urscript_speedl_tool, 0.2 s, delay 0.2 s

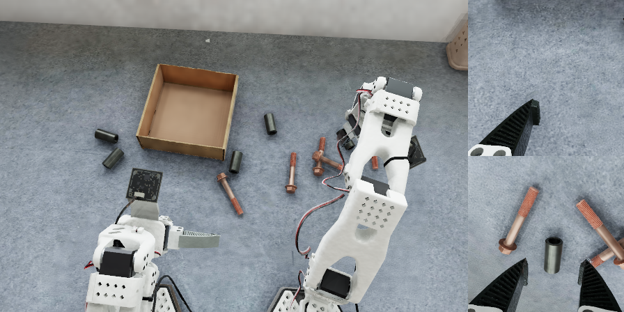R 208 510 265, 6 99 15, -91 12 -39, 33. L -95 527 130, 6 86 50, 99 1 -14, 114. Camera 562, 2 91 41, 100 -2 0

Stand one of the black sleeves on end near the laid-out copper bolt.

speedl(in_tool([0.002, 0.004, 0.008, 0.03, -0.04, -0.04]), a=5) # right
rq_move(180) # right
speedl(in_tool([0.000, 0.000, 0.000, 0.00, 0.00, 0.00]), a=5) # left
rq_move(0) # left
